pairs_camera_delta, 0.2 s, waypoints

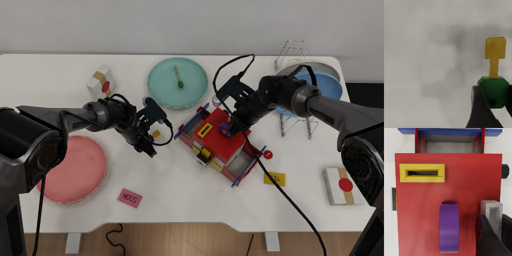R 117 -16 805, -23 28 93, 64 -68 36, 15. L -137 40 865, 10 34 94, 66 68 -32, 27. Camera 854, 2 -44 -90

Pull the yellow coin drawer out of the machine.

R: position x=+1 y=+2 z=+1 rotation rx=-0.2 ry=+0.1 rz=-0.5 grip=-15 | L: position x=-1 y=+1 z=-1 rotation rx=-0.5 ry=-0.1 rz=+0.1 grip=-27
